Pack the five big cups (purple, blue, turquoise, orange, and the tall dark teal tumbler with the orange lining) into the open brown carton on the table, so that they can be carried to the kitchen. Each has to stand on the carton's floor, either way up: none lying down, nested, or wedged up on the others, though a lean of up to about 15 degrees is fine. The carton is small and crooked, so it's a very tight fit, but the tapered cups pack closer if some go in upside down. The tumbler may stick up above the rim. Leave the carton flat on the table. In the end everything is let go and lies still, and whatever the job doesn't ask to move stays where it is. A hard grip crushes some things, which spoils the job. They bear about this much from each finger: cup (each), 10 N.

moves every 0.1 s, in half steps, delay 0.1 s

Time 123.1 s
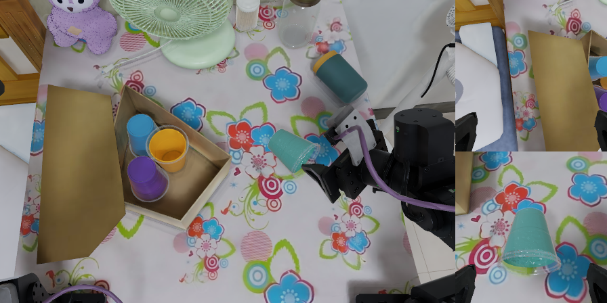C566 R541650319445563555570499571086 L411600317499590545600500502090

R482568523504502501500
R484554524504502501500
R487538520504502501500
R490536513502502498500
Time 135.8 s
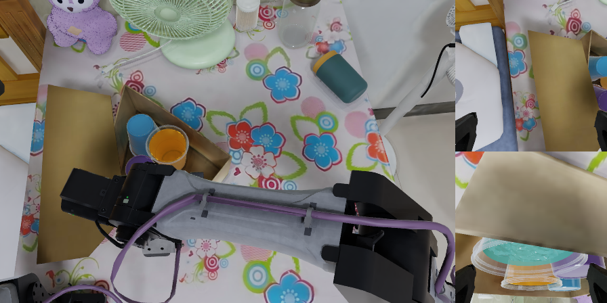C566 R472654301497587550400499495086 L411600317499590545600500502090

hold
hold
R504482499498500498500
R509466497
R504444499497502504500
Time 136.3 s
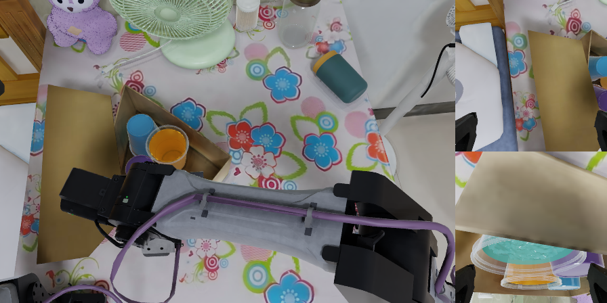C566 R471653301496587550400499495087 L411600317499590545600500502090

R504432501496504512500
R527438519492516527500
R552442539487528542500
R591452562480544560500
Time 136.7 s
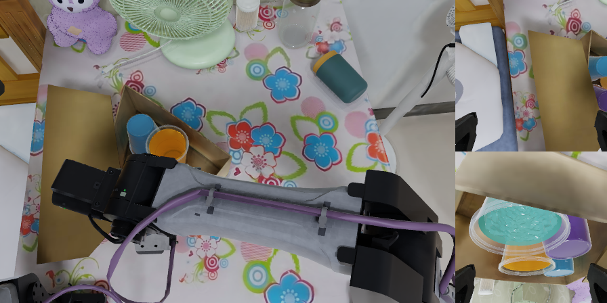C566 R472647302493587548400493498087 L411600317499590545600500502090

R607460578476556573500
R609470579472564583500
R596474572471566589500
R582476568471568592500
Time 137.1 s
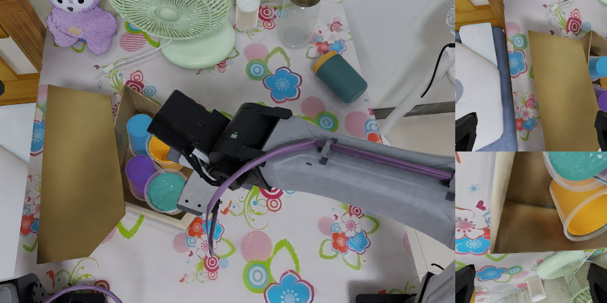C566 R495643316483589543411468531087 L411600317499590545600500502090

R577476563470568594500
R573476563470568596500
R573474563472568597500
R571472562472568595500
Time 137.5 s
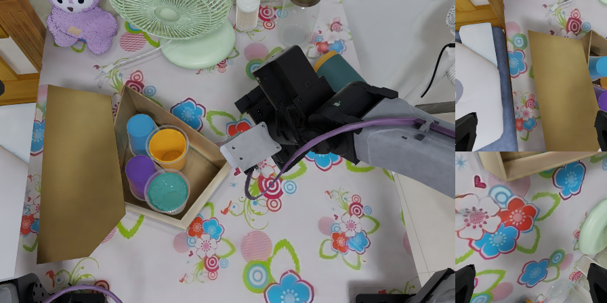C566 R514644328466585541449447568087 L411600317499590545600500502090

R571470562474568595500
R575466565476568595500
R578462566478568596500
R584458570480568596500
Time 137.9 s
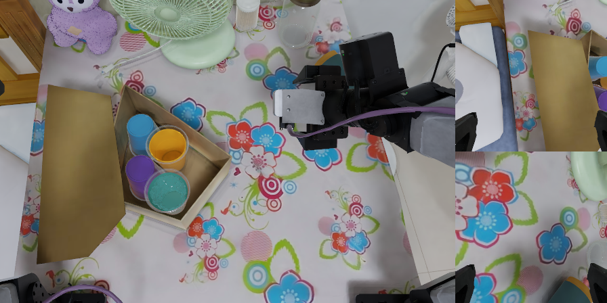C566 R533645340453575547505450586087 L411600317499590545600500502090

R589456573483568594500
R597466577483564590500
R603480578482560586500
R596504570486550573500
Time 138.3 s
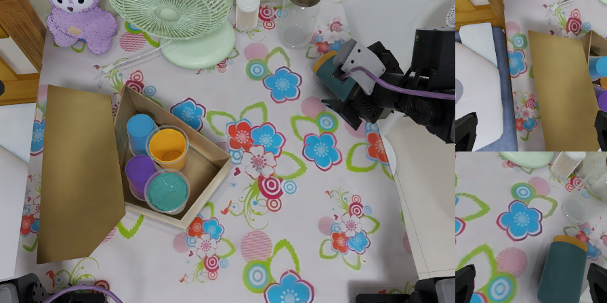C566 R553642353448560561557471577087 L411600317499590545600500502090

R589516565492544562500
R552524543497528544500
R523530522499516530500
R499510508505504519500
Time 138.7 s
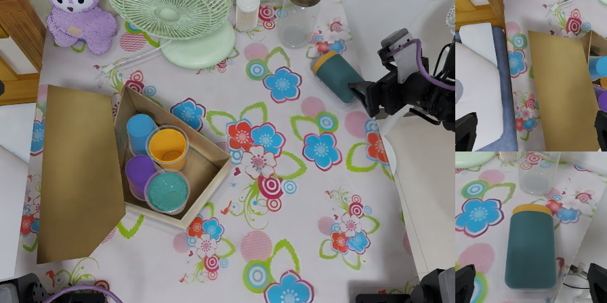C566 R570651362452554569580496559087 L411600317499590545600500502090

R494498501508500513500
R494488499509498510500
R494486499509496508500
R495490495507496507500
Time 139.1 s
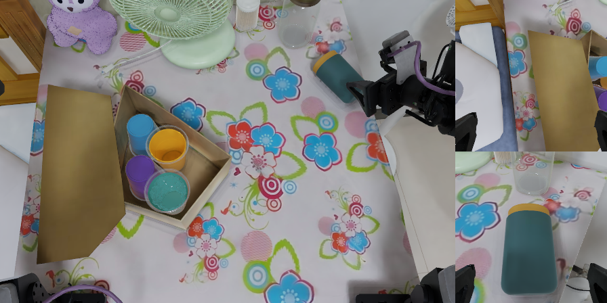C566 R570652363451552570582500557087 L411600317499590545600500502090

R495492493505496507500
R495494495503496505500
R496494497
R500494500
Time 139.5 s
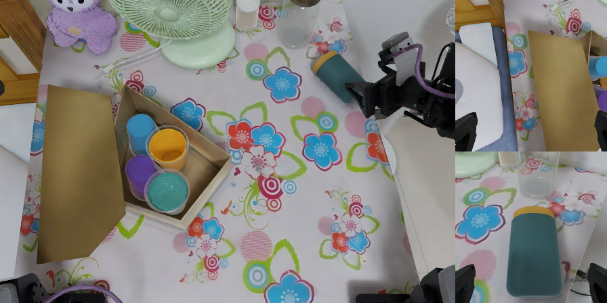C566 R569652362449550570581501559087 L411600317499590545600500502090

R502496500
hold
hold
hold
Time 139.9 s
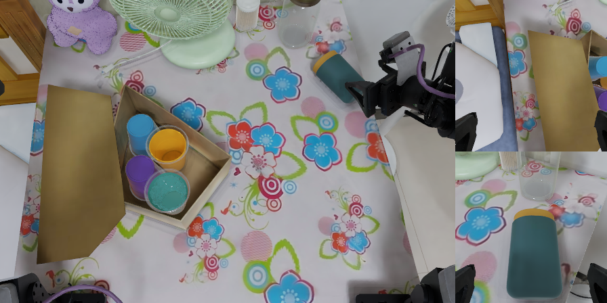C566 R569651362448549570581501559087 L411600317499590545600500502090

hold
R498512510504502499500
R497524520506502499500
R494552527
R491576531
R488574526500502498500
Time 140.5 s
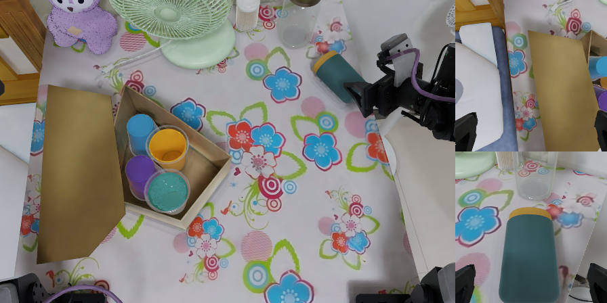C566 R569656364448547571581501559087 L411600317499590545600500502090

R486558524501502496500
R488536524
R492528523503502496500
R494518521
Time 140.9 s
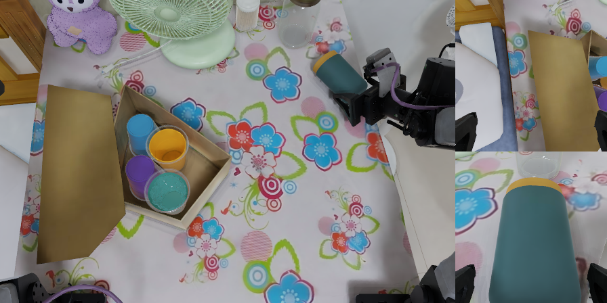C566 R566667365447549569581503559087 L411600317499590545600500502090

R499508520
R499500518505504497500
R499498518505502497500
R499502516
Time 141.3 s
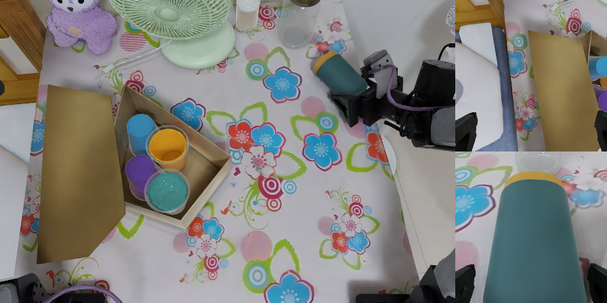C566 R566668366448549569581503559087 L411600317499590545600500502090

R498502514
R498502512
R499502508
R501502504
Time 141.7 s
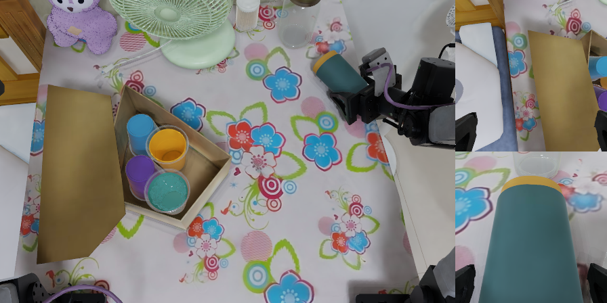C566 R566668368448549570581501559087 L411600317499590545600500502090

hold
hold
hold
hold
R500500500500500500478
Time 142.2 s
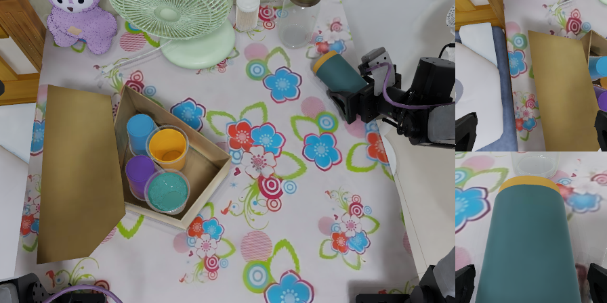C566 R566668368449549570581501558087 L411600317499590545600500502090

R500500500500500500478
R500500500500500500488
hold
hold
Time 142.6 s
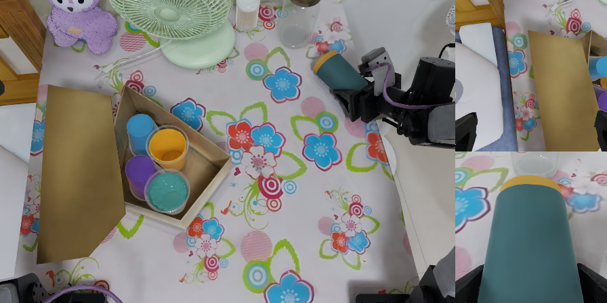C566 R566668368449549570581501559066 L411600317499590545600500502090

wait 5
R499478496
R499454492496502499500
R493428481
R484402471
R481406470504500501500
R481434467
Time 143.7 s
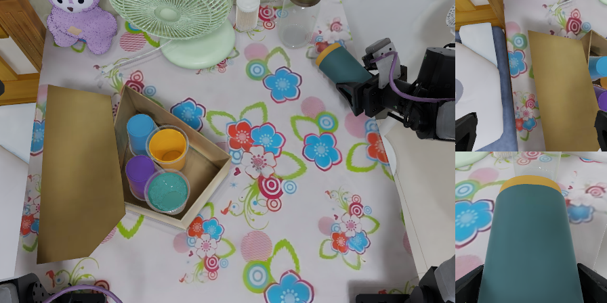C566 R565658367450549571582500558066 L411600317499590545600500502090

R489478470
R496500475494500501500
R497500481
R498494486
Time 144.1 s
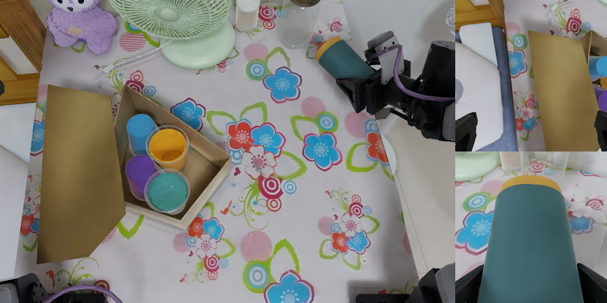C566 R563654365449549571581500558066 L411600317499590545600500502090

R498490488
R498490488
R497488491
R498486498
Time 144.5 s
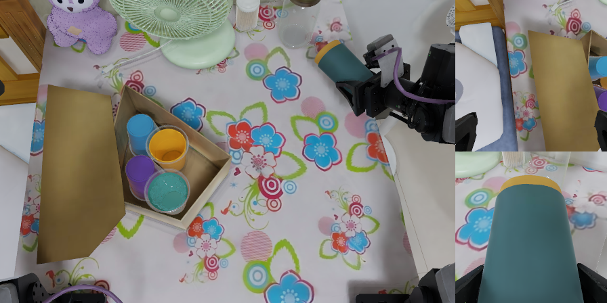C566 R563654363449550570581501558066 L411600317499590545600500502090

R500490500
hold
hold
hold
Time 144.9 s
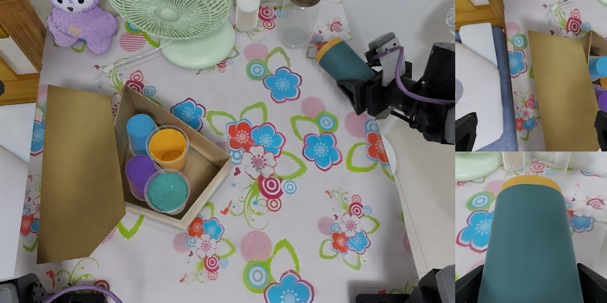C566 R563653363449549571581500558066 L411600317499590545600500502090

R497510479486492484500
R495518459473484467500
R492510448465468444500
R494496448461456427500
R498486451457448414500
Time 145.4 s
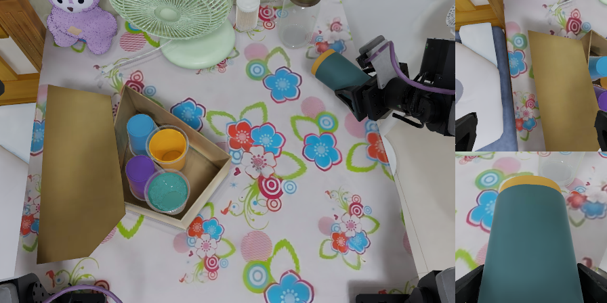C566 R561653359452564561576495565066 L411600317499590545600500502090

R503488442453446405500
R508496437449444401500
R513506433446446398500
R517522434442448395500
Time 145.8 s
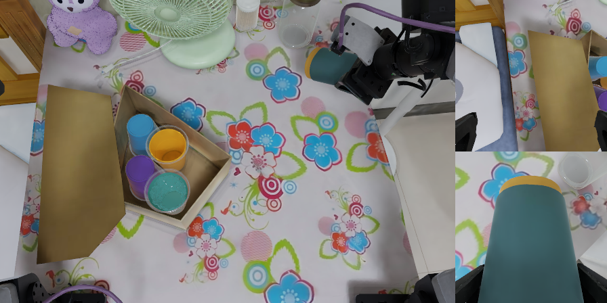C566 R556643358472586543551476583066 L411600317499590545600500502090

R519526434442450393500
R518528438444448394500
R517526446448448394500
R515536458453452401500
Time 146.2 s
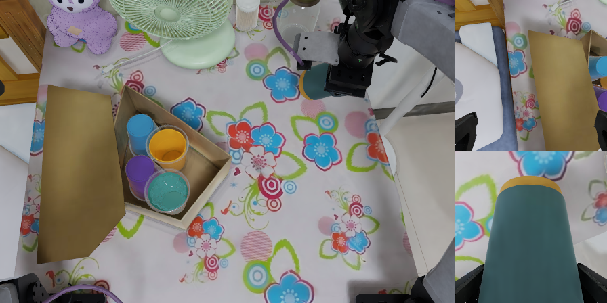C566 R550643354506597523515477596066 L411600317499590545600500502090

R516546466457454406500
R520554475466466425500
R521556481473474445500
R527546484478486462500
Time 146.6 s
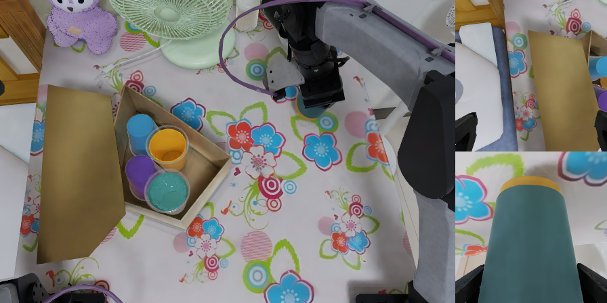C566 R545651351537592514488490599066 L411600317499590545600500502090

R527540486484492475500
R524528488485494481500
R522522487486494484500
R520520487486494484500
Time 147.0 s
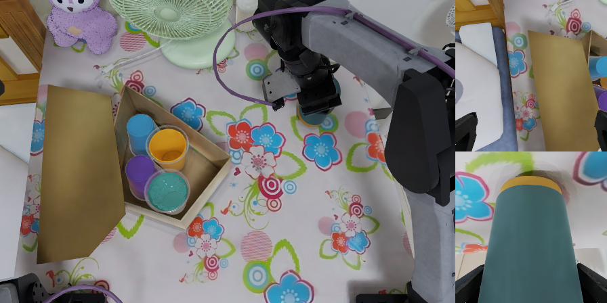C566 R546654351543589512486493599066 L411600317499590545600500502090

R520520487486494484500
R521520485486494484500
R521520485486494484500
R519520485486496486500
R514514486487498490500
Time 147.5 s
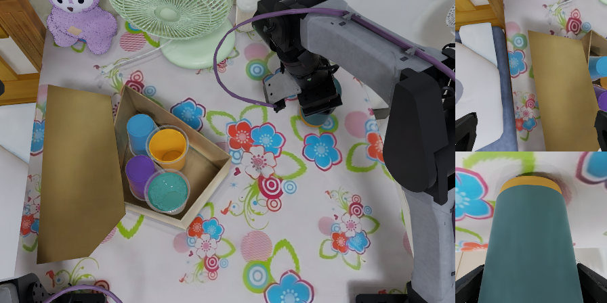C566 R547656351546588512484495599066 L411600317499590545600500502090

R510506487491498492500
R506502491494500497500
R503500492
R503500494
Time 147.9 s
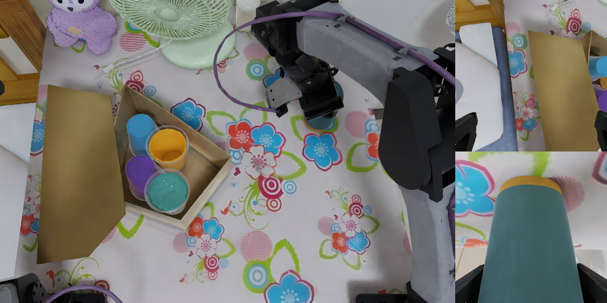C566 R549657350549587510483499598066 L411600317499590545600500502090

hold
hold
hold
hold
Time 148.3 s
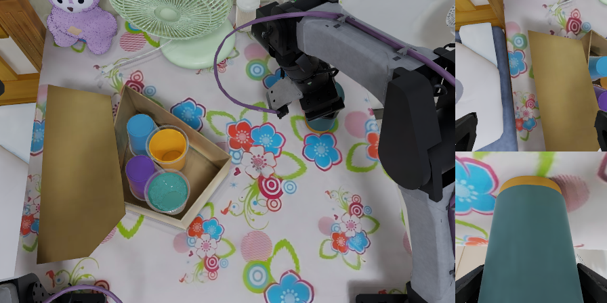C566 R549657349549587509483500598066 L411600317499590545600500502090

R498500500500500502523
R498500500500500502523
R500502500500500502513
R498502500
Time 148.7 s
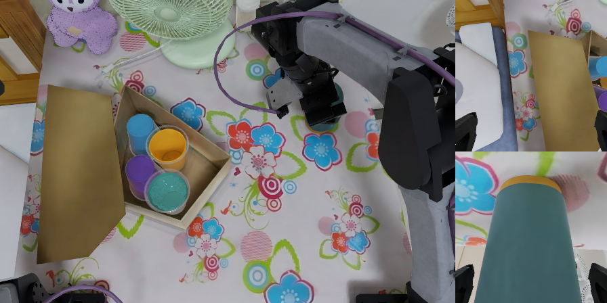C566 R549657349549587509483500598089 L411600317499590545600500502090

R498502502
R498500502
R485498504496498522500
R475496504493496541500
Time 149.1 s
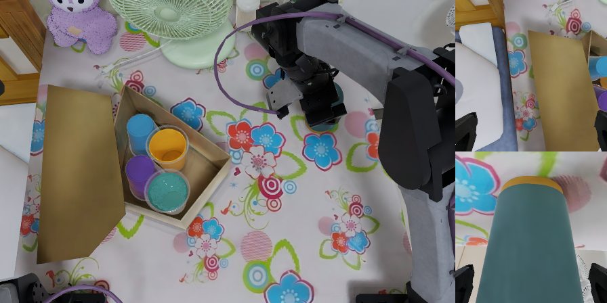C566 R549657349549587508482501598089 L411600317499590545600500502090

R465488502491494569500
R467474505491494592500
R466454509492496608500
R463448514493494614500
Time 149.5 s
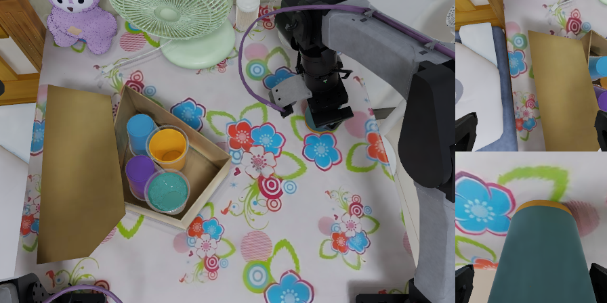C566 R548659346522597498482507598089 L411600317499590545600500502090

R464456512494494609500
R465464506494494598500
R471468505498496575500
R478468511503498553500
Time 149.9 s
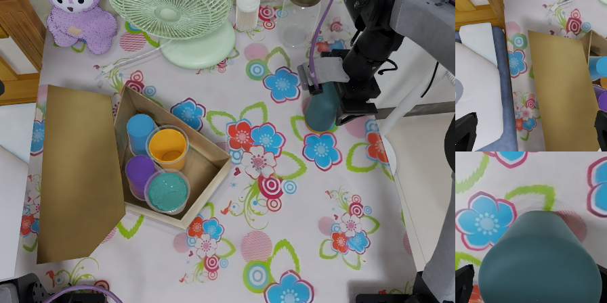C566 R551656348476597490484506599089 L411600317499590545600500502090

R476474508505498533500
R477480506505498521500
R481484505506498515500
R485484506504500511500
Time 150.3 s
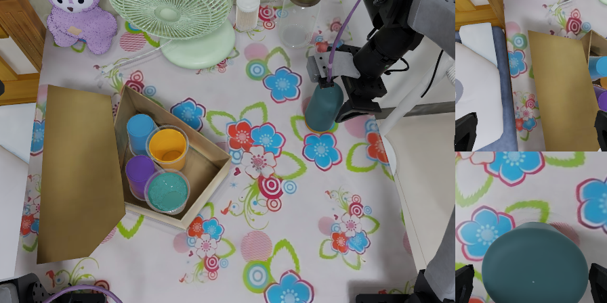C566 R549654348462592490483504598089 L411600317499590545600500502090

R487486506505500509500
R489486508505500509500
R490486509505500507500
R493488507505500505500
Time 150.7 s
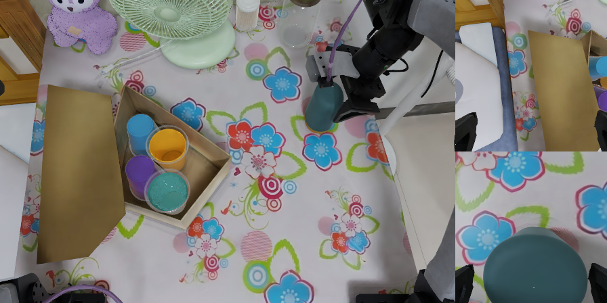C566 R548654348459591490483503598089 L411600317499590545600500502090

R497490508
R499492506
R499492504
R500492502
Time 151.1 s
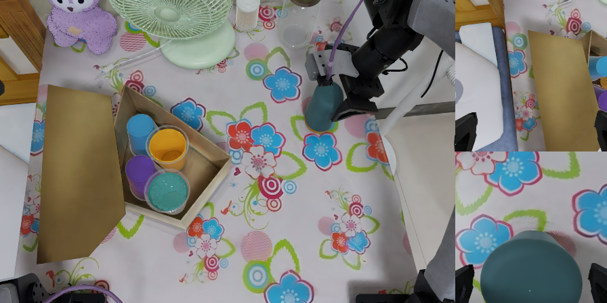C566 R547653348458590490483502598089 L411600317499590545600500502090

R502492502
R502492502
R502496500
R500498500
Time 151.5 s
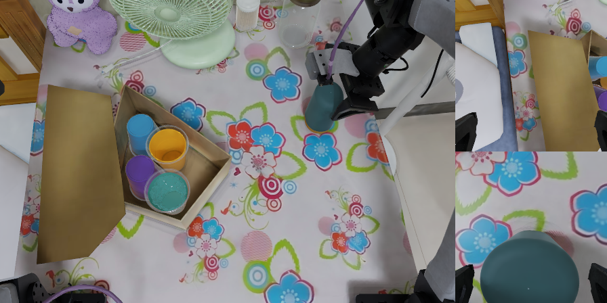C566 R547653349458590491483501598089 L411600317499590545600500502090

hold
hold
hold
R502500500500500500476
R502500500500500500476
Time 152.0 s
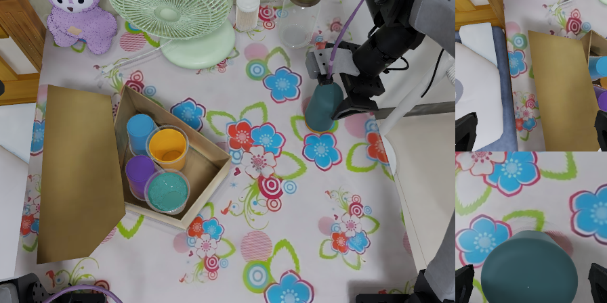C566 R547652349458590492483501598083 L411600317499590545600500502090

R500500500500500500487
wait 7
R499478494496502499500
R498456486494502499500
R487430480494502499500
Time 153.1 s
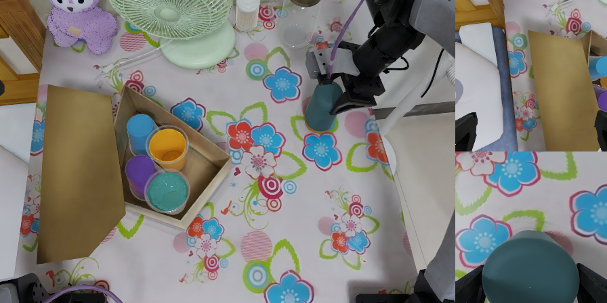C566 R547652349458590491483501598066 L411600317499590545600500502090

R478412476
R470420475498502500500
R469436479498500500500
R479468478494502499500
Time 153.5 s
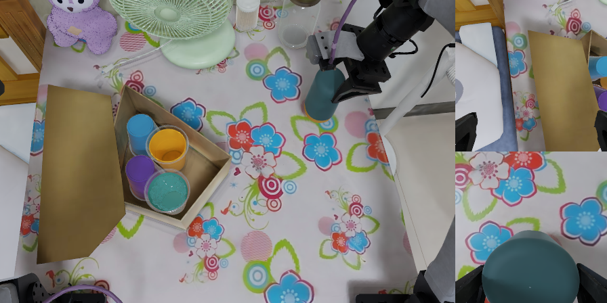C566 R545640348457590494482498598066 L411600317499590545600500502090

R490488486492504499500
R496498489492504499500
R497498491494504499500
R497498491494502499500
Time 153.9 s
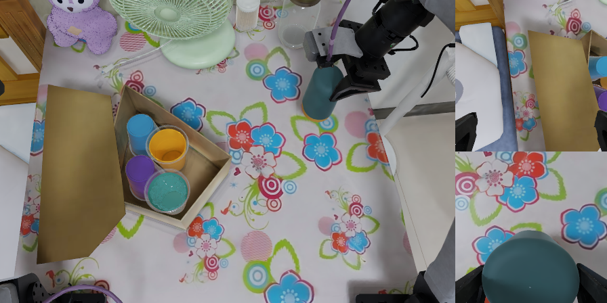C566 R543637347457590493482499598066 L411600317499590545600500502090

R497498493
R497498495
R496500497
R496502497
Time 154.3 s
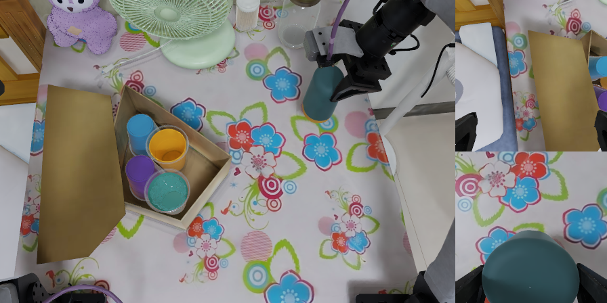C566 R543636346458590492482500598066 L411600317499590545600500502090

R498504498
R500504500
R500504502
R500504502
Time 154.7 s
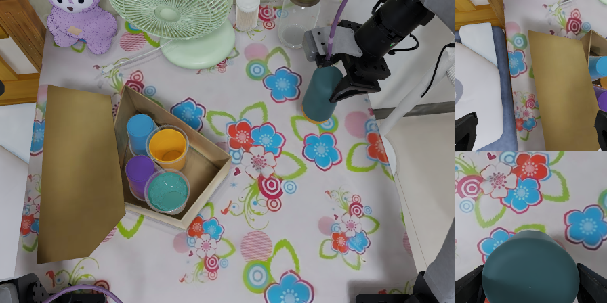C566 R543636346458590492483501598066 L411600317499590545600500502090

R500504502
R500504502
R500504502
R500504500
R500506500
R500506500
R500506500
R500506500
R500506500
R500506500
R500504500
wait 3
R496476497500510500500
R492450497498520498500
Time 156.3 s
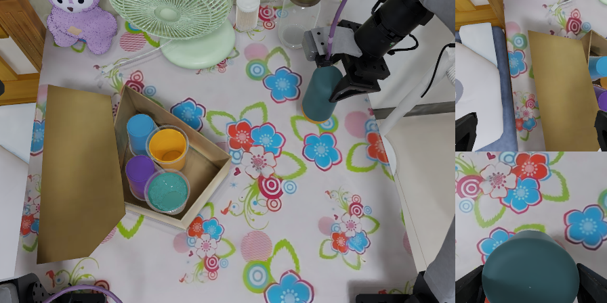C566 R543637346458590492483501599066 L411600317499590545600500502090

R458428485502536500500
R427408474506550501500
R394410452508564501500
R379416444510574502500
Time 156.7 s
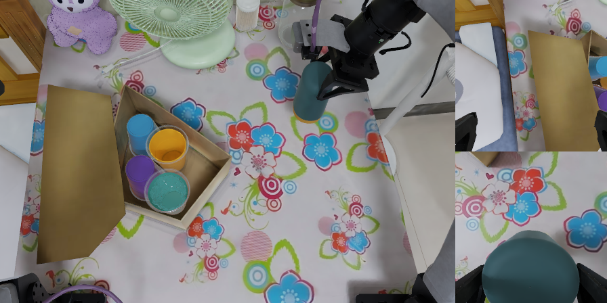C566 R535630343458590496497503600066 L411600317499590545600500502090

R376442443508582503500
R378466452508588503500
R380486456508588503500
R377492460510586504500
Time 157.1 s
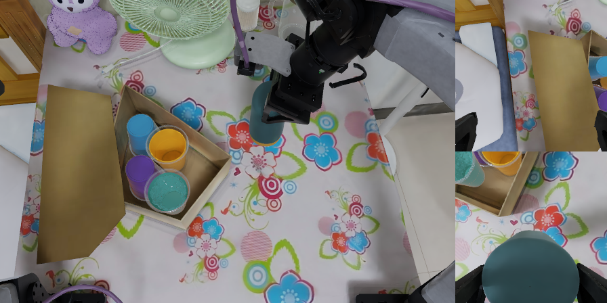C566 R513625327461592506525504597066 L411600317499590545600500502090

R384488465513574506500
R392486468515562507500
R419488485515544507500
R438492496513528506500
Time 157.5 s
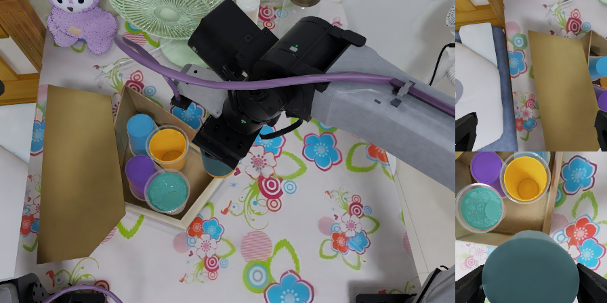C566 R494627314467593515548503587066 L411600317499590545600500502090

R463484518513520508500
R477474529515516510500
R484470534515512510500
R485472530515510510500
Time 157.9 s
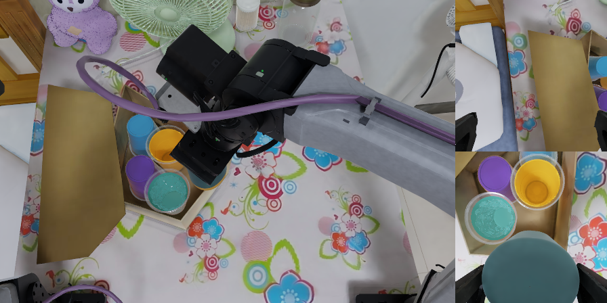C566 R490629311469594517555503584066 L411600317499590545600500502090

R485472530515508509500
R485472528515506509500
R486476524513504508500
R491484517509502506500
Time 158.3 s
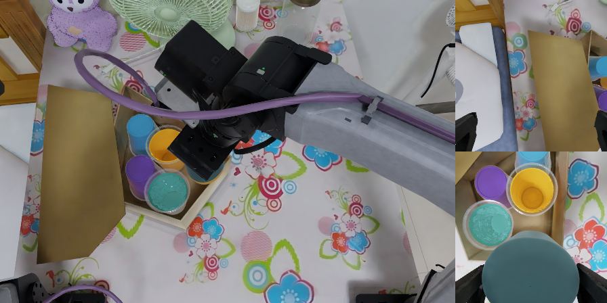C566 R489627313468592521557501582066 L411600317499590545600500502090

R496492510
R499494504
R500496500
hold
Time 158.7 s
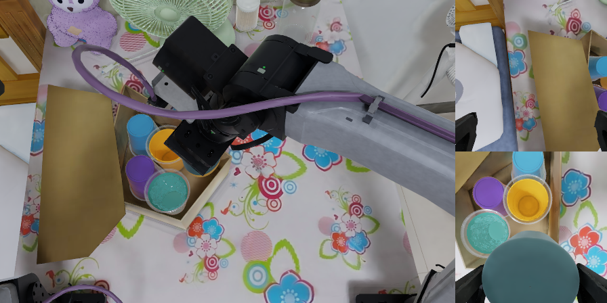C566 R488626314467591524557499582066 L411600317499590545600500502090

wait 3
R495508503503500509500
R489518508504498515500
R493536507502498511500
R498542502501498506500
